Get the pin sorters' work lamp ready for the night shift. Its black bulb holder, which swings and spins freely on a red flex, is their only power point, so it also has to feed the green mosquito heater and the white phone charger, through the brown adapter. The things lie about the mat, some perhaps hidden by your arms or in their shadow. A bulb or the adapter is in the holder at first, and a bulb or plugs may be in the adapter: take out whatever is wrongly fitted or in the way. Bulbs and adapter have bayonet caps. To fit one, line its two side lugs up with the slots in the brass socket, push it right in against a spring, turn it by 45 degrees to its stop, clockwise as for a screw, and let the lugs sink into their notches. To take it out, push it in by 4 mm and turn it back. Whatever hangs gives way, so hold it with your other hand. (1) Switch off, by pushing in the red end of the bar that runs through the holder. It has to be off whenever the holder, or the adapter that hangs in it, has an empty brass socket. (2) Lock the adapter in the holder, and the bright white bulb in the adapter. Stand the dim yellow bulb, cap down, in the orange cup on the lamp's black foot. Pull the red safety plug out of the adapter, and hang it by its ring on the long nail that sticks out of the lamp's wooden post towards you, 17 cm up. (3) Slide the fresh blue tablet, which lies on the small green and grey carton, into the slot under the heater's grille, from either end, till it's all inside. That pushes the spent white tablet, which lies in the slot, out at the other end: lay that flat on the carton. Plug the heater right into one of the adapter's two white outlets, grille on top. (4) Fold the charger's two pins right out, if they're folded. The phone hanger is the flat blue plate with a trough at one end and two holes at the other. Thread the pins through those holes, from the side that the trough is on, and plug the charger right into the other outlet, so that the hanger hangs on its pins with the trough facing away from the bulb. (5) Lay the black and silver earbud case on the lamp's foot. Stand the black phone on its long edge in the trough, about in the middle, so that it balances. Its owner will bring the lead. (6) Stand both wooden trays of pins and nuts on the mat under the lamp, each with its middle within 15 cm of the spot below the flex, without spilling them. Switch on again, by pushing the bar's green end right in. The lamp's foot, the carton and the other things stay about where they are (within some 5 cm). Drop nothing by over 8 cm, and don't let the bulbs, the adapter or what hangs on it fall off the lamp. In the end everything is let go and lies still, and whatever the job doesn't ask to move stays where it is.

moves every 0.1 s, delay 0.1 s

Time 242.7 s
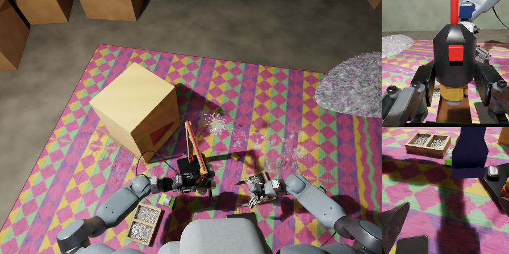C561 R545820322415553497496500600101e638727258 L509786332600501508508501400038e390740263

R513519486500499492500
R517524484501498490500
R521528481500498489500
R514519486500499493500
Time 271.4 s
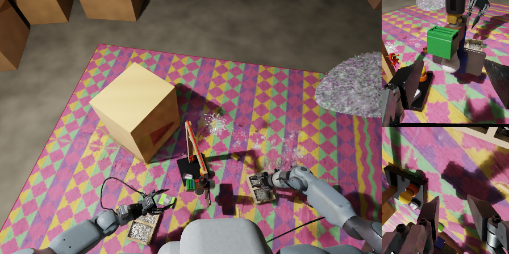C561 R572829342448584515542540419034e641721257 L468791316584531544547499412068e369699238

R521518506492507493500 L484504482497492505500
R524522506490508492500 L477505482497489507500
R518517506492506494500e485526503 L482505482496492506500
R519516508493506494500e482528503 L494501489498497502500
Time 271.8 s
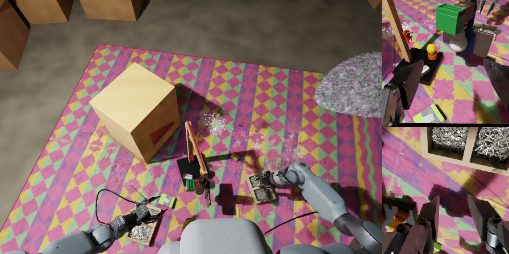C561 R580837343459591508537525411034e636729259 L459793309574541554559500419068e368687237

R520519506492507493500 L499499498
R521519504492507493500
R512509505496504496500e486518503
R510508503496503497500e484520501
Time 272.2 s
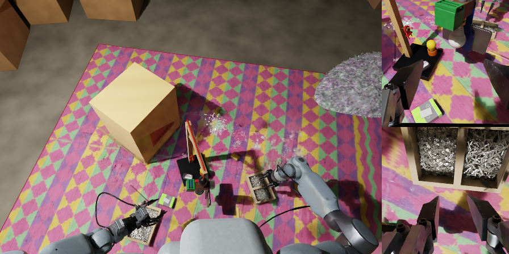C561 R587844345468595501532512406034e630738262 L459793308573542554560499420068e368684237

R508509502496504498500
R511510502496504497500
R510507503497503497500
R506506502497502498500e487513503
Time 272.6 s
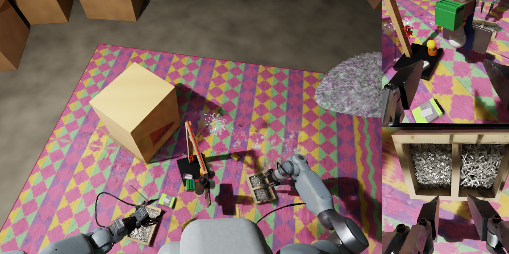C561 R591847346471596498528506404034e626743263 L459793308573542554560500420068e368684237

R506506501497501498500e487514502
R503505501498502499500
R507505500498502498500
R506504502498502498500
